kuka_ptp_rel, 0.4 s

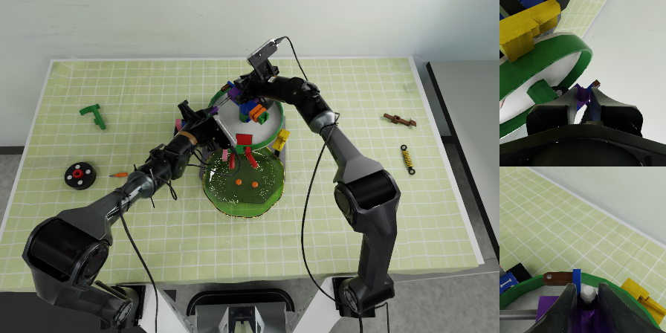R joints 21 120 -107 39 31 -48, 537 -16 224, 60 58 -56, 70 -72 0, 15. L joints -27 100 -60 -10 -15 53, 456 65 197, 84 -38 -38, 53 52 67, 14. Camera -3 1 868, 41 -4 -91, -4 -100 3

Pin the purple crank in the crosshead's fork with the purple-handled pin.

R: GRIP(0.0)
L: PTP_REL {A1 -0.60, A2 1.41, A3 -2.13, A4 -2.84, A5 0.59, A6 2.60}
L: GRIP(0.0)
